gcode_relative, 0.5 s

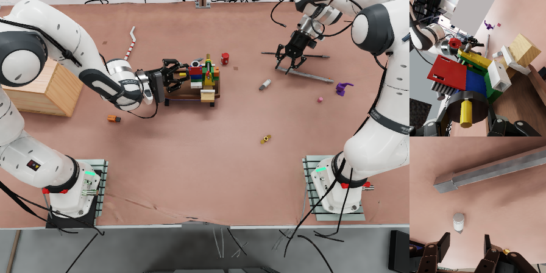R 484 -363 74, -55 43 -72, -64 -77 3, 51. L 417 74 160, 39 -90 -22, -50 -1 -86, 56. Camera -225 8 1027, 37 -1 -93, -2 -100 0

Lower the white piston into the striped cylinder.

T1 G91 G1 X-7.2 Y10.7 Z-13.1 A0.2 B0.6 C-2.3 S51.6
T2 G91 G1 X0.0 Y0.0 Z0.0 A0.0 B0.0 C0.0 S16.4
